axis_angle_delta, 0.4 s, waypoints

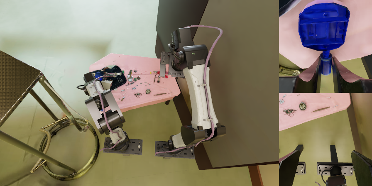R 275 -85 302, 48 1 -88, 1 -100 -1, 87. L 217 286 16, 17 -3 -98, -18 -98 -1, 17. Camera -136 42 906, 46 3 -89, 7 -100 0

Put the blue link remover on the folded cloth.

right position: 0.0 0.0 0.0
left position: 0.3 -0.2 -0.8; rotation: -0.97 0.16 -0.17 1.3; gripper: 4.0
